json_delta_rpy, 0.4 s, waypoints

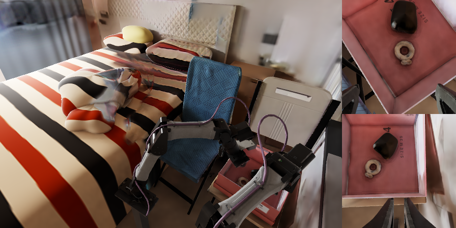R 224 -310 301, 59 -10 -80, -17 -98 -1, 10. L 306 -157 230, 37 -35 -86, -67 -74 1, 78. Camera -329 -175 911, 68 42 -60, 52 -85 0

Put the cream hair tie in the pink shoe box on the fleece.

{"done": true}
